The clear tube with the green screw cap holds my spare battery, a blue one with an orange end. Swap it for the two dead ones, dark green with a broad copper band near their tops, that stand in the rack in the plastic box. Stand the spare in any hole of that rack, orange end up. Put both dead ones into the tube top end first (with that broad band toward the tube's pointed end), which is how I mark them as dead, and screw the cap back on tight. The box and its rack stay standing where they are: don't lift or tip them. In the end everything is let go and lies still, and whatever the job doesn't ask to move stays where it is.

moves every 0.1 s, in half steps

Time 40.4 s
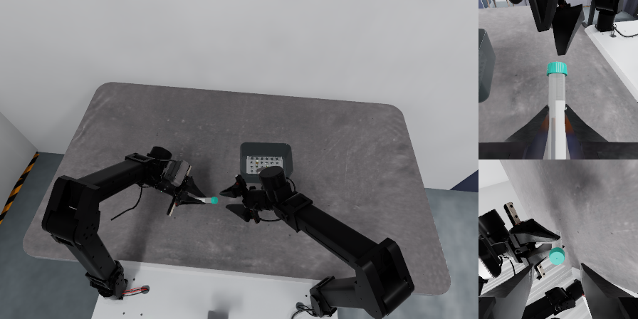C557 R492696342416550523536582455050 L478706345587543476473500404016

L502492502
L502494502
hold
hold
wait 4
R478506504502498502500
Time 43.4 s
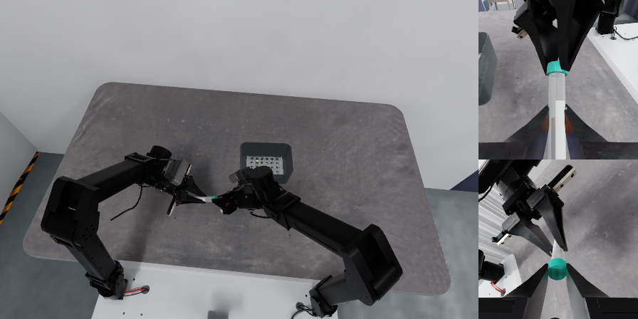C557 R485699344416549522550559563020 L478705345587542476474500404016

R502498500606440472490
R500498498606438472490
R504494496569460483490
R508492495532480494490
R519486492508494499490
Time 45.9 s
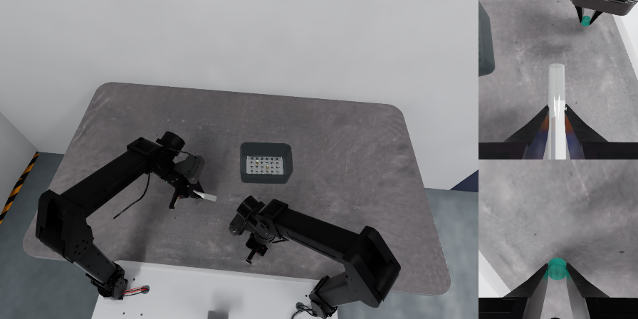C557 R520727318496600502555501584020 L476700346558580486474502404016

R502518498495508488490 L498496500501498508490
R504516498497506492490
R506514498
R504516498
R504518498
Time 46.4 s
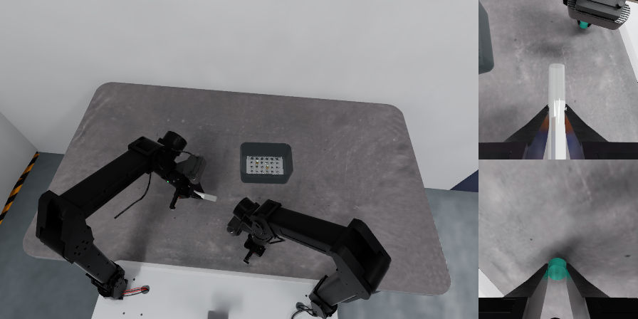C557 R520731318500600501556500583020 L476700346556582486474501403016

R504516498
R504510498
R504504498
R504502498
R506502498
R506502498
R506502496
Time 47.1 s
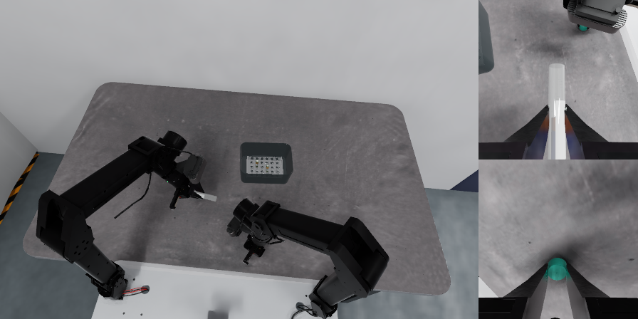C557 R520732318500600501556500583020 L476700346556582486474501403016

R504502496
hold
hold
hold
R502500500500500500514
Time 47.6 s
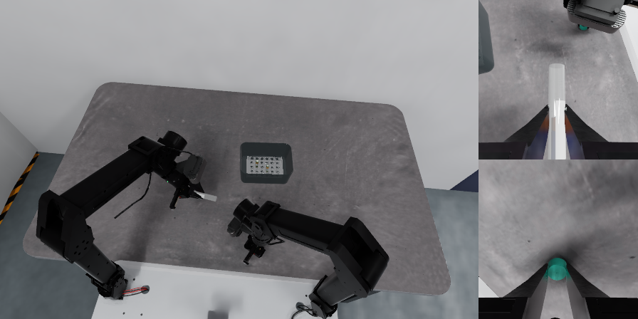C557 R521733318500600500557500582020 L476700346556582486474501403016

R500500500500500500513
R500500500500500500511
hold
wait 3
R500476500 L500502500
R502454500
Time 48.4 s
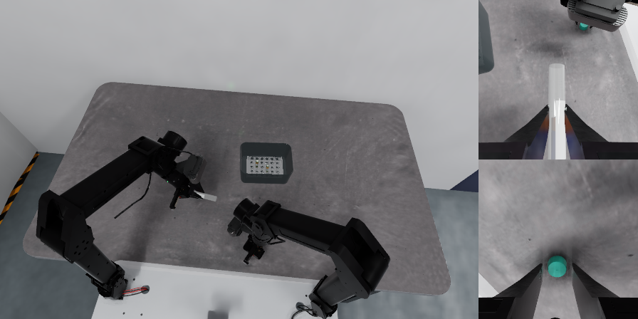C557 R521730318500600501557500582032 L476700346556582486474501403016

R500446500499506516500
R500454498498512530500
R496456496497516538500
R492458497499516540500
R488456503499516542500
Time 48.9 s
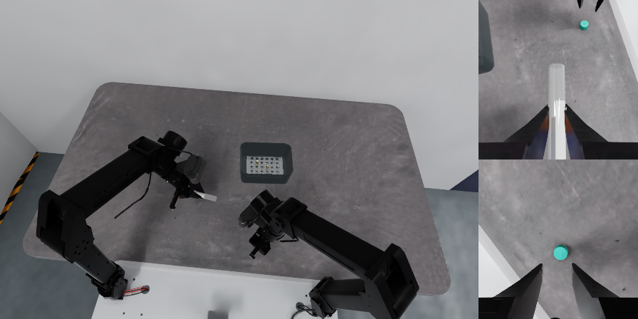C557 R521720318480598502564512576032 L476700346556582486474501403016

R486456507499516542500
R479458512499516542494
R475460516499518542494
R470466524501518544491
R466468529501518544494
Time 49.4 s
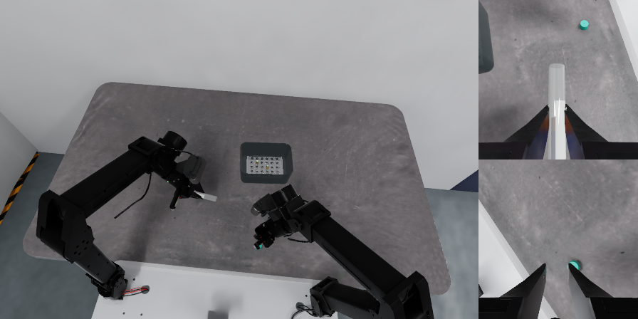C557 R518711320451587507568533566024 L476700346556582486474501403016

R464472533501516544492
R463472535502516546495
R463474535504518546493
R463470537504518546495
R463468539504518546494
